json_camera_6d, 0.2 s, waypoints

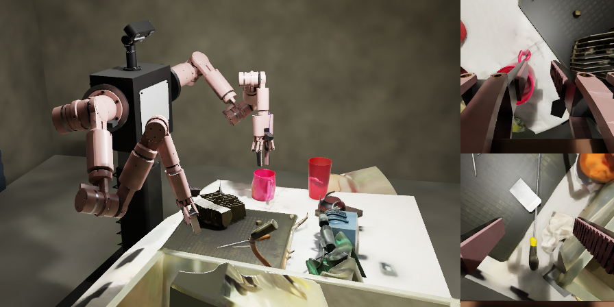R -108 223 1463, 29 92 26, 34 16 -93, 81. L 132 34 1961, 2 99 17, -81 12 -58, 30. Camera 885, 0 -94 -34
{"right": {"position": [-0.108, 0.223, 1.463], "rotation": [0.896, -0.355, 0.265, 0.337, 0.157, -0.928], "gripper": 0.081}, "left": {"position": [0.132, 0.034, 1.961], "rotation": [0.591, 0.122, -0.797, -0.806, 0.115, -0.580], "gripper": 0.030}}

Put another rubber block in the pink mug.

{"right": {"position": [-0.108, 0.223, 1.463], "rotation": [0.896, -0.355, 0.266, 0.337, 0.157, -0.928], "gripper": 0.081}, "left": {"position": [0.118, 0.072, 1.914], "rotation": [0.596, 0.026, -0.803, -0.796, 0.150, -0.586], "gripper": 0.034}}
